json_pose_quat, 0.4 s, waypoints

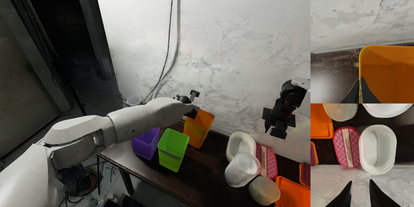R 539 -425 296, -7 -12 -99, 51 85 -13, 23. L 727 -134 208, 51 -38 -77, -56 -82 3, 2. Base. Camera 156 60 832, 71 0 -70, 0 -100 0
{"right": {"position": [0.539, -0.425, 0.296], "rotation": [0.017, -0.266, -0.962, 0.065], "gripper": 0.023}, "left": {"position": [0.727, -0.134, 0.208], "rotation": [0.114, 0.900, -0.273, 0.320], "gripper": 0.002}, "base": [0.000, 0.000, 0.000]}

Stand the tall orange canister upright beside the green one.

{"right": {"rotation": [0.016, -0.269, -0.960, 0.069], "gripper": 0.024}, "left": {"position": [0.726, -0.134, 0.210], "rotation": [0.117, 0.899, -0.274, 0.322], "gripper": 0.000}}
